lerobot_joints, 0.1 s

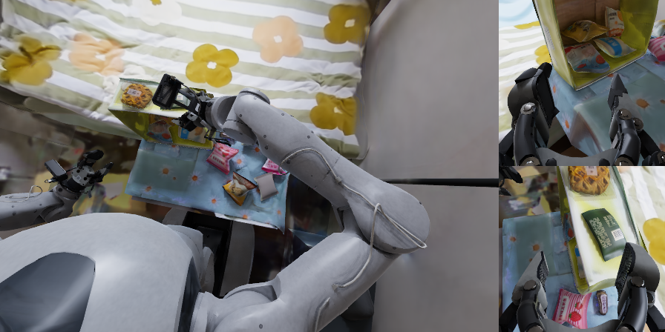R joints 6 -45 -8 -107 -8 -17 25, 412 36 335, 15 83 -53, 98 -18 0, 77. L joints 84 -17 -10 -84 35 4 80, 239 350 147, 84 -54 1, -54 -84 1, 55. Camera 215 -202 868, 14 3 -99, 19 -98 0
{"right_j1.pos": 5.7, "right_j2.pos": -45.0, "right_j3.pos": -8.0, "right_j4.pos": -106.6, "right_j5.pos": -7.6, "right_j6.pos": -17.0, "right_j7.pos": 24.5, "right_grip.pos": 64, "left_j1.pos": 83.9, "left_j2.pos": -17.2, "left_j3.pos": -10.1, "left_j4.pos": -83.8, "left_j5.pos": 35.3, "left_j6.pos": 4.4, "left_j7.pos": 80.1, "left_grip.pos": 46}

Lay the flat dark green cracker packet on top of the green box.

{"done": true}
